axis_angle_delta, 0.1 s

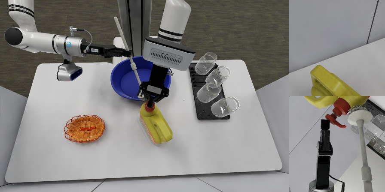R 363 -23 299, 13 99 -5, -76 7 -65, 15. L 516 46 238, 56 -21 -80, -35 -94 0, 0. Camera 648 13 650, -36 3 -93, 4 100 2

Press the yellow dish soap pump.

right position: 0.0 0.0 0.0; gripper: 0.0
left position: -0.6 0.4 -0.5; rotation: 0.28 0.91 0.29 1.7
